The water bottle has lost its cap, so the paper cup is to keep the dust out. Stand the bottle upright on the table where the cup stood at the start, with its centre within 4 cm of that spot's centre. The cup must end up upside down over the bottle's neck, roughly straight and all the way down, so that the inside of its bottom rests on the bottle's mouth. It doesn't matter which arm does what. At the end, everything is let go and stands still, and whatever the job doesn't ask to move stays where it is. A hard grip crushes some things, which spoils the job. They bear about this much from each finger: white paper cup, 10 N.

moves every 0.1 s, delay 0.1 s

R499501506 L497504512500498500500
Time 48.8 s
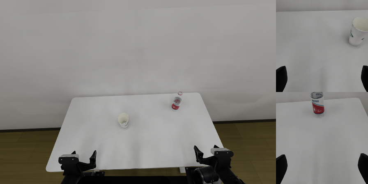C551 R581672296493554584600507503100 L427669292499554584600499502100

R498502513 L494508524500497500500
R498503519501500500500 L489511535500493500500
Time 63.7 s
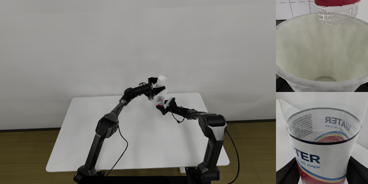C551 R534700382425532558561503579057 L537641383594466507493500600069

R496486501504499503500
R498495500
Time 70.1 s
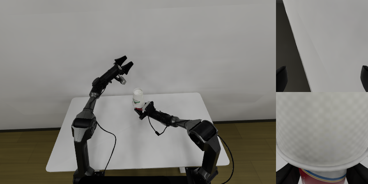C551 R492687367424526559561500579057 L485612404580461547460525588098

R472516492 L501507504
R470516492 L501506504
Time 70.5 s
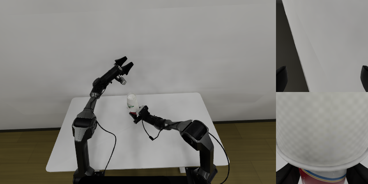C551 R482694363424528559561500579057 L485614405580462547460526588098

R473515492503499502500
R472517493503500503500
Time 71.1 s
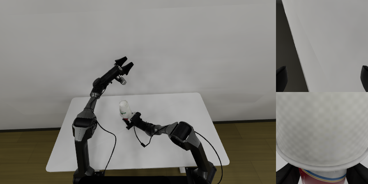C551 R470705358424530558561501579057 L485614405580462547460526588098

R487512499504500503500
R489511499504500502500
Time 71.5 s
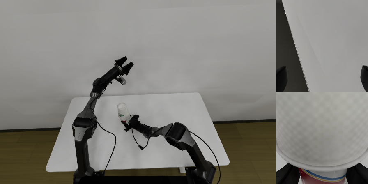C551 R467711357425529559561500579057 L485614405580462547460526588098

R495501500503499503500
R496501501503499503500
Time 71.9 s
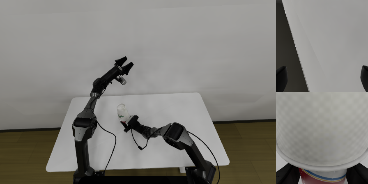C551 R466713357424529559561500579057 L485614405580462547460526588098

R496505500503499502500
R496502500504499502500
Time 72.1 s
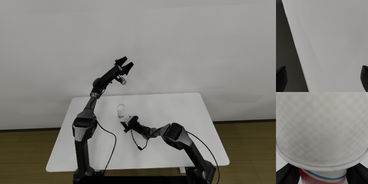C551 R465714357425529559562501579057 L485614405580462547460526588098

R497501500503499502500
R498501500503499501500
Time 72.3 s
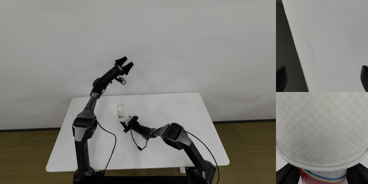C551 R465714357424528559562501579057 L485614405580462547460526588098

R498501499
R498501499
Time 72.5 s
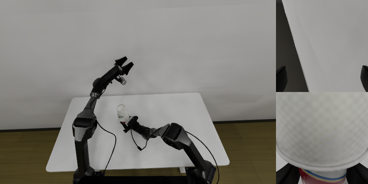C551 R465714357424528559562501579057 L485614405580462547460526588098

hold
hold
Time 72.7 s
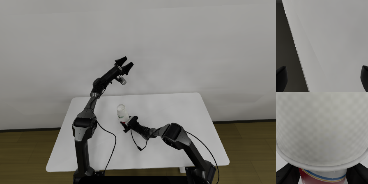C551 R465714357424527559562500579057 L485614405580462547460526588098

R499501499501499501540
R500500499500499500540
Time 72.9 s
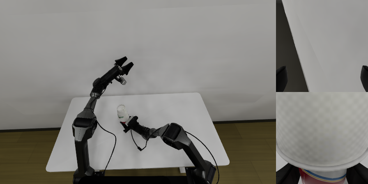C551 R465714358424525560562500579063 L485614405580462547460526588098

R501505498499500499529
R503512497497500496510
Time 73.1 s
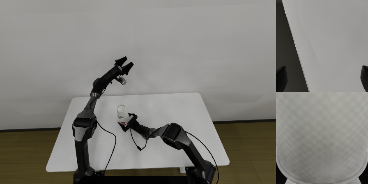C551 R464711358423521560562500579092 L485614405580462547460526588098

R503513497497500496500
R503512497497500496500
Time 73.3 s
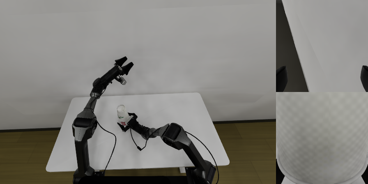C551 R464711358423521560561500579098 L485614405580462547460526588098

R503511498497500497500
R503509498498500498500
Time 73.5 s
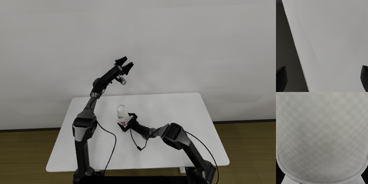C551 R464712358423523560561500579098 L485614405580462547460526588098

R512504491
R521501483
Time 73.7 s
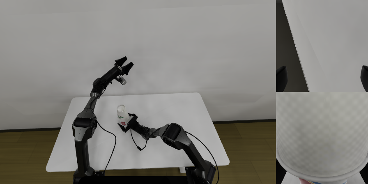C551 R465713357424525560561500579098 L485614405580462547460526588098

R528492477
R528482477
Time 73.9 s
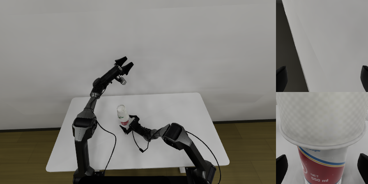C551 R469715354424528559561500579098 L485614405580462547460526588098

R525478480502500503500
R518481486502500503500
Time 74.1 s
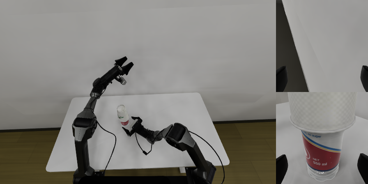C551 R474713350424528559561499579098 L485614405580462547460526588098

R521474484502500503500
R525465480
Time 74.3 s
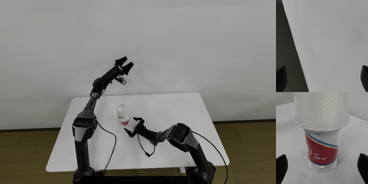C551 R477712348424528559561499579098 L485614405580462547460526588098

R519470485
R508480493502500503500
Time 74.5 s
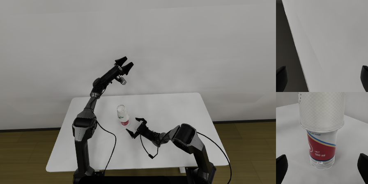C551 R482706344424527559561499579098 L485614405580462547460526588098

R501490499
R500494500
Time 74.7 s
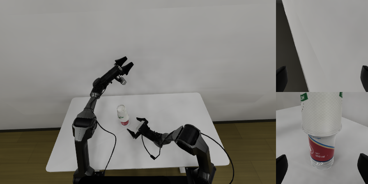C551 R483704343424527559561499579098 L485614405580462547460526588098

R500494500
R500494500
R499495500
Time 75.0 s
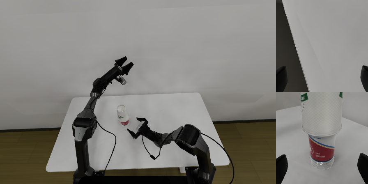C551 R483704343424526559561499579098 L485614405580462547460526588098

R499496500
hold
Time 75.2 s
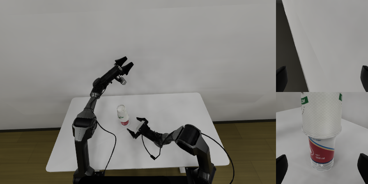C551 R483703343424525559561499579098 L485614405580462547460526588098

hold
hold
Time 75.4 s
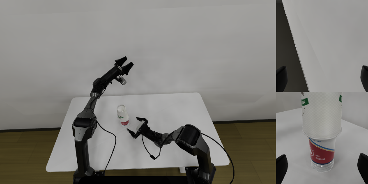C551 R483702343424525560561499579098 L485614405580462547460526588098

hold
hold
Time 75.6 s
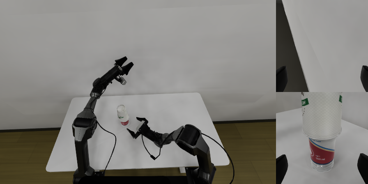C551 R483702343423525560561499579098 L485614405580462547460526588098

hold
hold
